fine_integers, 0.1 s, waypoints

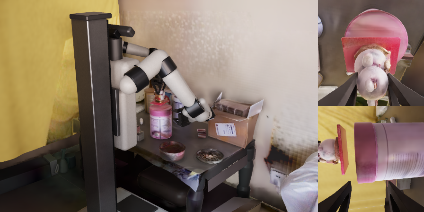R 442 23 163, 9 99 -13, 0 -13 -99, 48. L 461 146 271, 0 0 -100, -99 -17 0, 38. Camera -1063 -1122 905, 72 60 -34, 64 -77 0
44207,2281,16271,-17032,700,-761,4785,46118,14621,27053,-23996,20249,0,3788

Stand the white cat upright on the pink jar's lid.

44299,2219,16207,-17003,659,-765,4762,45685,13954,26999,-23923,20183,-107,0
